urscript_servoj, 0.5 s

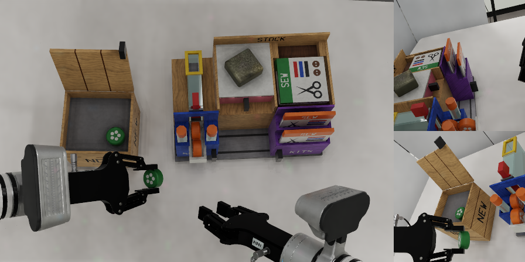R joints 17 78 -153 -123 7 24 87, 263 -13 151, 41 70 -58, 31 -71 -63, 31. L joints -12 -78 123 90 -116 -43 101, 310 90 138, 24 -80 -55, -96 -11 -26, 29. Camera 165 10 905, 28 1 -96, 5 -100 0
servoj([0.2976, 1.3616, -2.6628, -2.1536, 0.1194, 0.4240, 1.5168]) # right
rq_move(127) # right
servoj([-0.2125, -1.3664, 2.1519, 1.5728, -2.0310, -0.7529, 1.7603]) # left
rq_move(136) # left

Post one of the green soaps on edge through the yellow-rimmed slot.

rq_move(124) # right
servoj([-0.1169, -1.5697, 2.1134, 1.4544, -2.0965, -0.8416, 2.0633]) # left
rq_move(255) # left
